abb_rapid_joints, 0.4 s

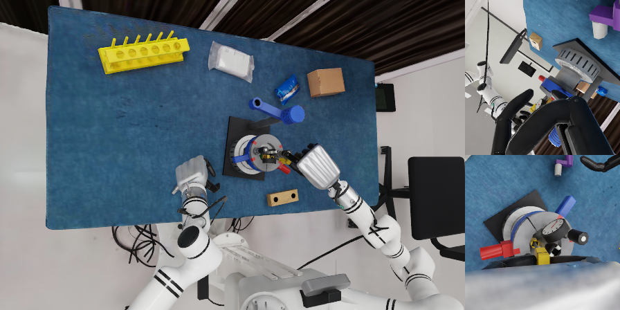R joints 16 -111 61 -119 12 23 189, 386 -7 211, 12 34 -93, 59 73 35, 12, tips -9 100 112, -28 111 142, -26 72 85, -38 80 64, -56 81 57. L joints -14 -83 -65 -116 -46 53 93, 332 173 124, -7 -95 -29, 82 11 -56, 24, tips 23 96 111, 48 122 136, 41 79 83, 54 82 67, 68 86 54. Camera 345 507 967, 6 -42 -91, -1 -91 42
T_ROB_R: MoveAbsJ [16.2,-111.0,60.9,-119.1,12.2,22.9,189.2], vmax, fine, tool0;
T_ROB_R: g_MoveTo 11.7;
T_ROB_R: Set_thumb [-9.2,100.2,112.0];
T_ROB_R: Set_index [-28.0,111.3,142.5];
T_ROB_R: Set_middle [-25.9,71.6,85.4];
T_ROB_R: Set_ring [-37.6,79.9,64.4];
T_ROB_R: Set_little [-55.7,81.0,57.0];
T_ROB_L: MoveAbsJ [-14.2,-83.0,-64.8,-115.9,-46.3,53.5,92.7], vmax, fine, tool0;
T_ROB_L: g_MoveTo 24.0;
T_ROB_L: Set_thumb [23.0,96.2,110.6];
T_ROB_L: Set_index [47.7,122.1,135.9];
T_ROB_L: Set_middle [40.6,79.3,83.0];
T_ROB_L: Set_ring [53.7,82.0,66.9];
T_ROB_L: Set_little [68.0,85.6,54.1];

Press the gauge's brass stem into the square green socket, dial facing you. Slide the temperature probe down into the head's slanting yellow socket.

T_ROB_R: MoveAbsJ [15.5,-112.2,59.8,-116.9,11.1,20.8,188.5], vmax, fine, tool0;
T_ROB_R: g_MoveTo 0.0;
T_ROB_R: Set_thumb [-9.3,100.1,112.2];
T_ROB_L: g_MoveTo 30.6;
T_ROB_L: Set_thumb [22.6,96.6,109.9];
T_ROB_L: Set_index [47.6,121.2,135.6];
